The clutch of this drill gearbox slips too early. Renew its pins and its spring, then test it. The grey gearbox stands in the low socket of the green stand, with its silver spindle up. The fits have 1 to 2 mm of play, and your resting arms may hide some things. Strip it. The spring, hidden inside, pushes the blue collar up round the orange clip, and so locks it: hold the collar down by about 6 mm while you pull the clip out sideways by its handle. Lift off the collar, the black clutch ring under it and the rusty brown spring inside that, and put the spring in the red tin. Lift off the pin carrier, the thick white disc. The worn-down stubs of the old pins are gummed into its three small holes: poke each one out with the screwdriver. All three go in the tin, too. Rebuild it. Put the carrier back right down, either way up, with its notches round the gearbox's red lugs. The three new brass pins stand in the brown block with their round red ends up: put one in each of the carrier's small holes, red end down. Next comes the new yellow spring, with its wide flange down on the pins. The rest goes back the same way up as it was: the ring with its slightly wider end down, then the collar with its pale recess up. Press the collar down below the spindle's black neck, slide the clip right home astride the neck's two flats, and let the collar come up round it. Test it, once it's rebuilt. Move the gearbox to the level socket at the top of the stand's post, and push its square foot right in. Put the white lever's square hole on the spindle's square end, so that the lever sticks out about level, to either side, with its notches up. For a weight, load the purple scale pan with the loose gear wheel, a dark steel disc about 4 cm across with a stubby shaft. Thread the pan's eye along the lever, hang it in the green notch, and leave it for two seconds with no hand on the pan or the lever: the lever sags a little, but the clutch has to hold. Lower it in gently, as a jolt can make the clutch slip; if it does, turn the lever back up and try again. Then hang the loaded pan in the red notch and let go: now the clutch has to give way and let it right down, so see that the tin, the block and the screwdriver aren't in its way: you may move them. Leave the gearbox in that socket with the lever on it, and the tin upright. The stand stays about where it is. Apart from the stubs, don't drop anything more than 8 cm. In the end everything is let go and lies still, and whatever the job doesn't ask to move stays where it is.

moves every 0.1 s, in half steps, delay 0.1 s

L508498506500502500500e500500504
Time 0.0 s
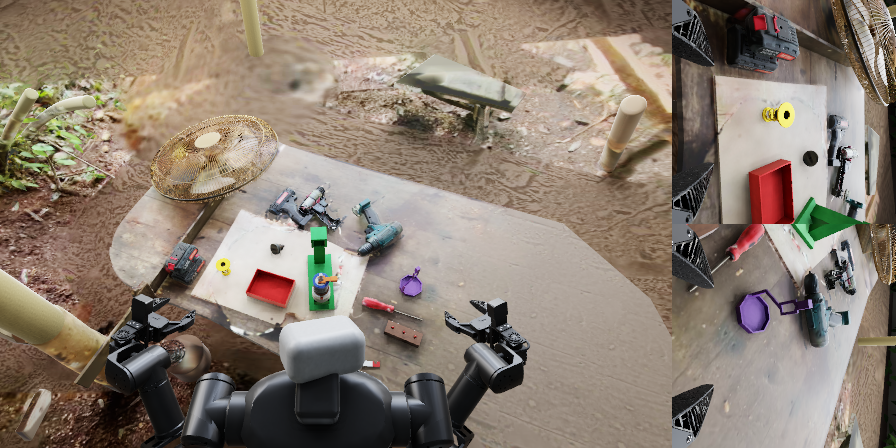C557 R602809376466557574592503540093e568802276 L383808374532558575592500461093e410798266

L531496524502508496500e499502516
L567490548506518494500e496504532
L602484567508526492500e495504548
L630476577508534492500e494504564
L655468580508542492500e492500579
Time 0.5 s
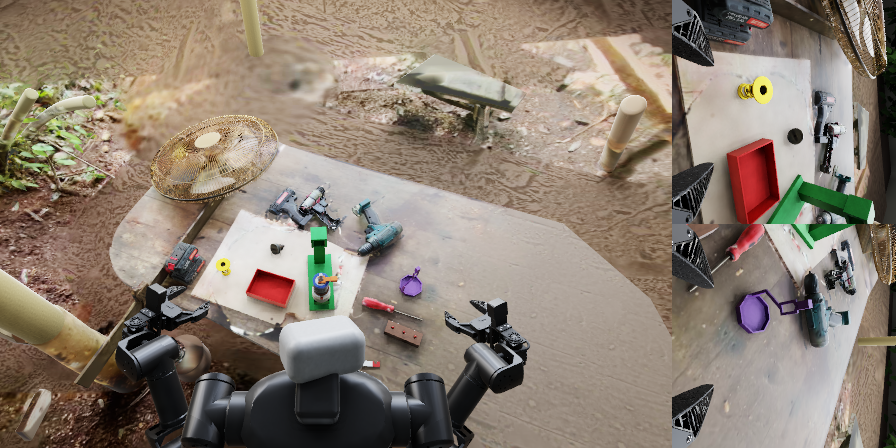C557 R602809376466557574592503540093e568802276 L399805384544554572586498449093e410799273

L674464575506546492500e493496587
L686462564506550494500e493490591
L691460548506552498500e493484593
L686466530504552504500e493478591
L677474510500552508500e493474591
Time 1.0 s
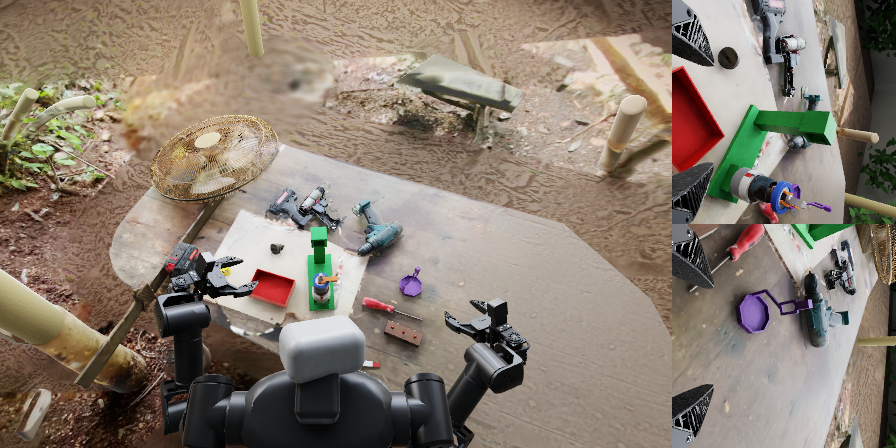C557 R602809376466557574592503540093e568802276 L443796400573547550558497418093e408797293

L662484495499548512500e495470584
L641494482499544514500e494466576
L617504474499540516500e494466566
L593514473497534518500e495466558
L571518472497530516500e495468550
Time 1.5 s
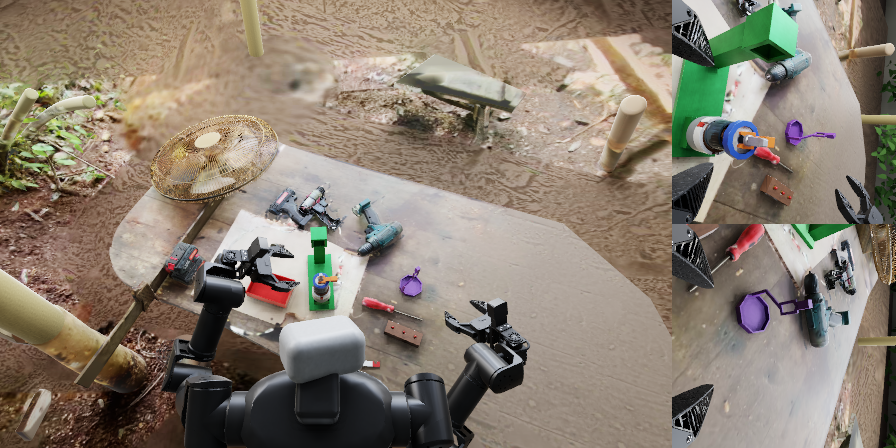C557 R602809376466557574592503540093e568802276 L479794397581556519523501403093e407790311

L551520475497524514500e496472538
L531518482497516512500e496480528
L517512489498508508500e497486516
L506506496e498494506
hold
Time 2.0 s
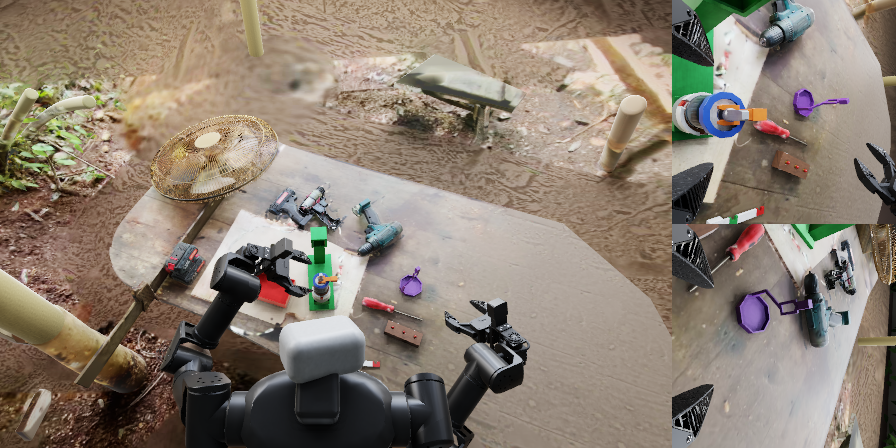C557 R602809376466557574592503540093e568802276 L489798392577564506507500400093e406784319

hold
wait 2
R492496506502498500500e502500504
R473488525504490502500e505500514
R443474551508480502500e512498529
R414460575512470503500e518496543
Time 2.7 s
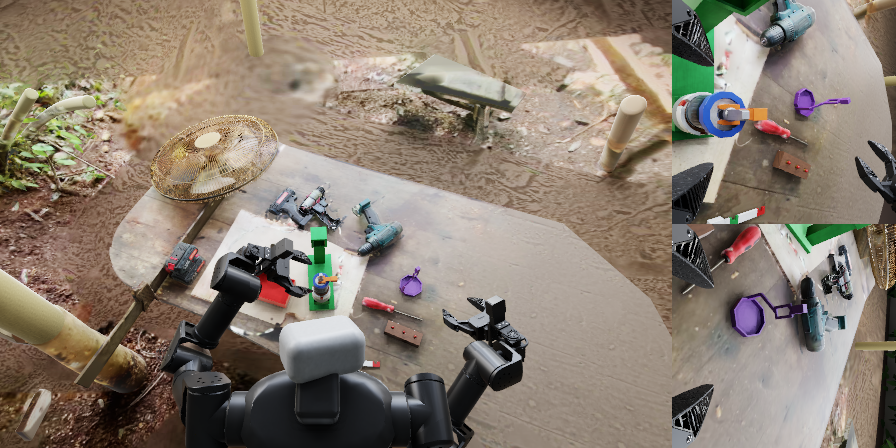C557 R598808380462556574590503544093e569802278 L489798392577564506507500400093e406784319

R387448586514462503500e523492555
R365440588516456503500e526488565
R344434583516450501500e526484571
R334436569514448499500e528478577
R327440552512446495500e530472578
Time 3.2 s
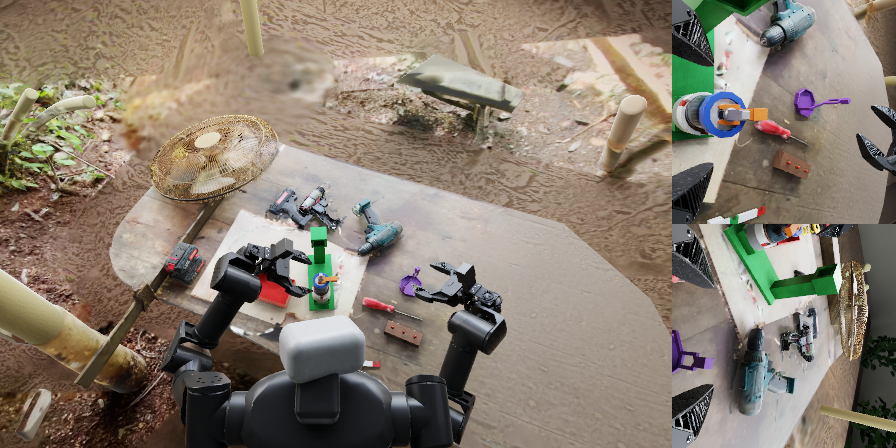C557 R566794400435546561568498573093e575799292 L489798392577564506507500400093e406784319

R327450532510444493500e532466578
R336462513506446492500e532460576
R352480496501450488500e532456570
R371498481499454486500e532452564
R392512472495458484500e529452558
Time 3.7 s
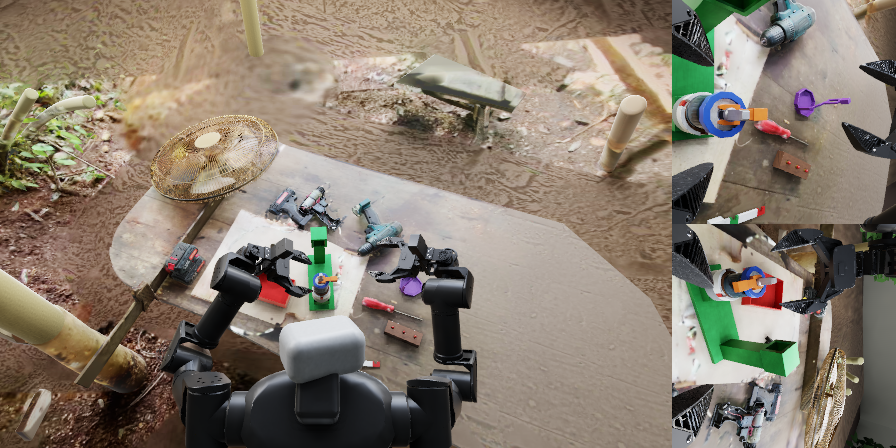C557 R525784404417548529527490596093e583790310 L489798392577564506507500400093e406784319

R416526469491464482500e527450553
R438532469491470482500e527452547
R458536470491474482500e524456537
R475536473491480484500e520462529
R487532481491486486500e517468521
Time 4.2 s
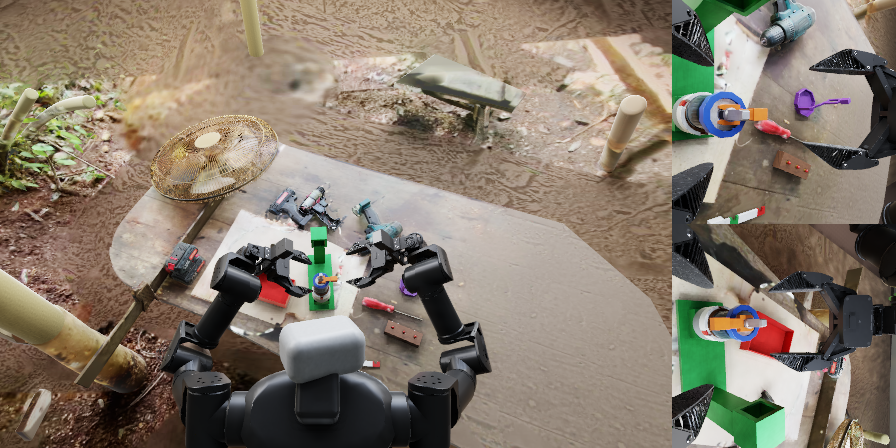C557 R508791396420560501498496600093e590779321 L489798392577564506507500400093e406784319

R495526486493492490500e513476515
R498516492498496494500e508486508
R500508496e502494504
hold
hold
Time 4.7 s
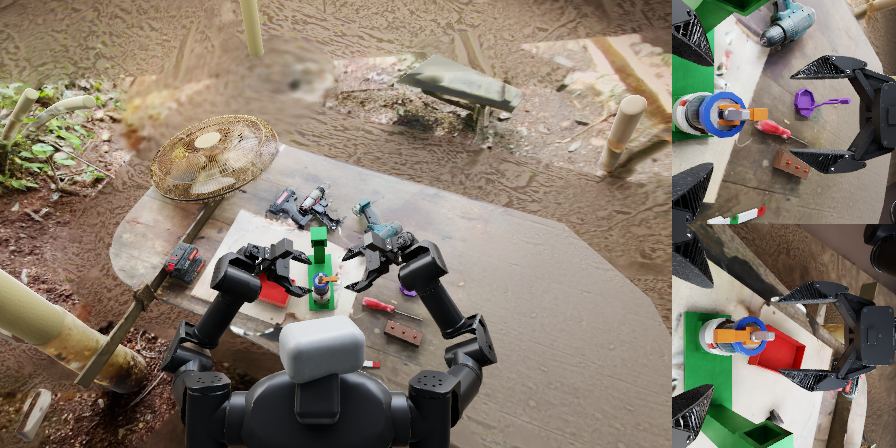C557 R507795393424564495493500600093e592775324 L489798392577564506507500400093e406784319

hold
hold
R496504500500500500460 L504504500500500500477
R492508500500500500460 L508506500500500500477
R490510499500500500460 L512508499500502500481
R490508499500500500466 L512510499498502500492
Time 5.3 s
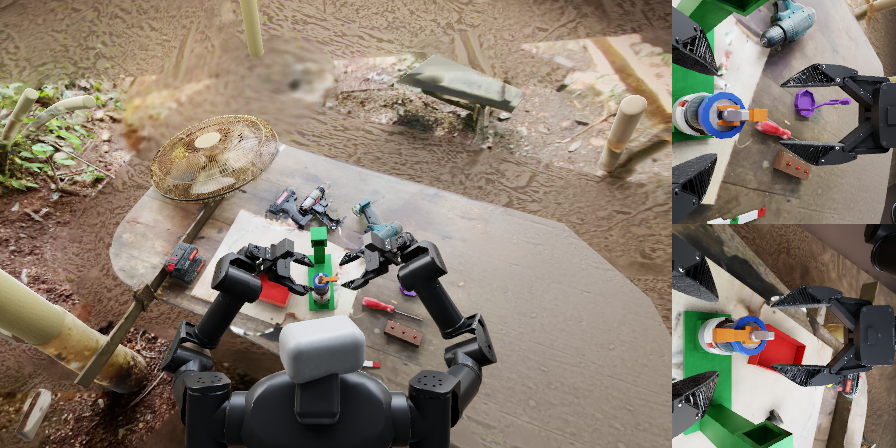C557 R506796393424564495493499600063e592775324 L489798392576564506507501400074e406784319

R490508499500500500480 L510508501
R490508499500500500489 L510506501
R492508498 L510506499
R492508498 L510506499
R492508498 L508508500
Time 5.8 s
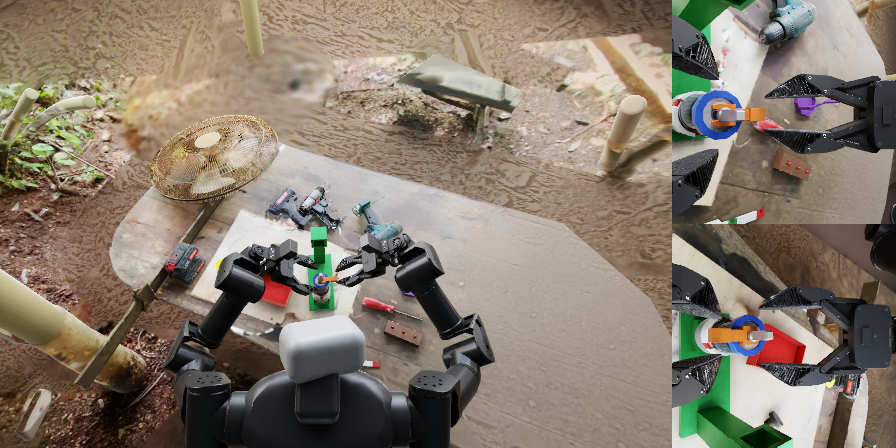C557 R504797393424564495493499600036e591776324 L491800392576565505507500400070e408785320

R492508498 L508508500
R492508498 L510508499
R492508498 L510508499
R492508498 L510508499
R492508498 L510508499
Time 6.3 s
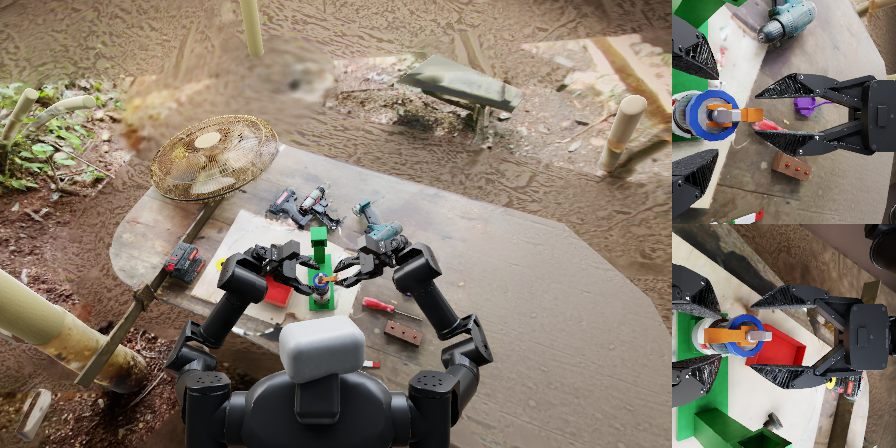C557 R502799393424564495493499600036e590776324 L493801392576565505507500400070e409785320

R492508498 L510508497
R494504498498498500464 L506506498500500498460
R496502500498498500464 L502504498500500498460
R498500500500500500474 L502502498500500500460
R498500500500500500486 L502500500500500500460
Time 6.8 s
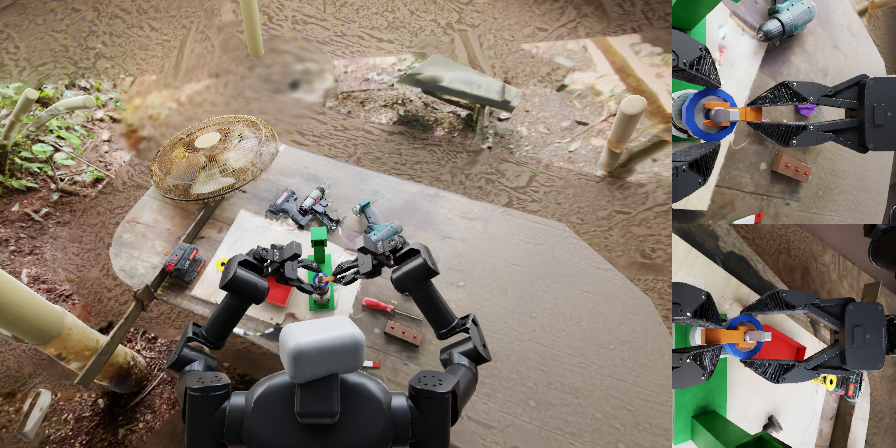C557 R501800393424564494492500600015e589777325 L494802392576564506507500400054e409786320

R500500500500500500486 L502500500500500500460
R500500500500500500486 L502500500500500500460
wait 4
L502510500
L500518500
L500518498
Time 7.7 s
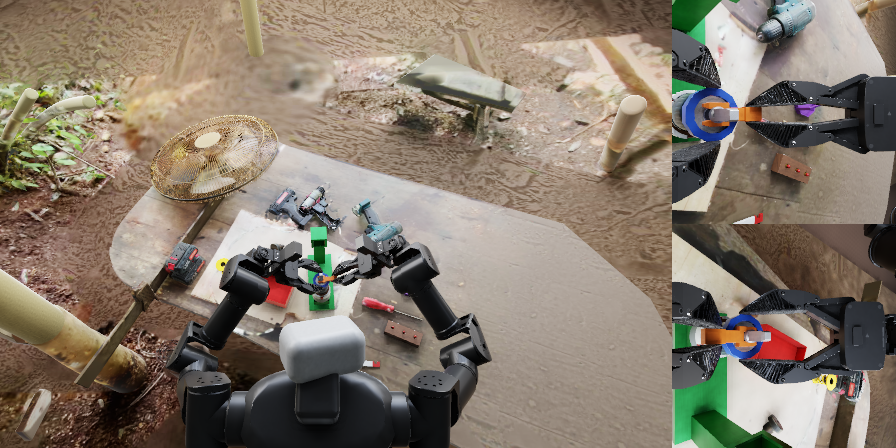C557 R501800393424565494492500600015e589777325 L494803392576564506507501400054e409786320

L500512498
R502500500 L500506498
R504500500 L500506498
R516502501 L500506498
R526502503 L498506500
